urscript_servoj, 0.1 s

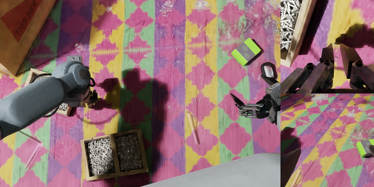R joints -122 50 43 115 32 -1 -7, 302 -333 231, 80 21 -57, 26 -97 1, 101. L joints 7 -64 76 -68 -125 33 -42, 418 124 25, 0 1 -100, -17 -98 -1, 13. Camera 107 27 1183, 25 -7 -96, -27 -96 0
servoj([-2.1251, 0.8725, 0.7577, 2.0068, 0.5619, -0.0213, -0.1144]) # right
rq_move(0) # right
servoj([0.1239, -1.1182, 1.3235, -1.1925, -2.1861, 0.5752, -0.7324]) # left
rq_move(223) # left

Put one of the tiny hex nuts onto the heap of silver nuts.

servoj([0.1025, -1.1295, 1.3733, -1.1865, -2.2105, 0.5561, -0.7132]) # left
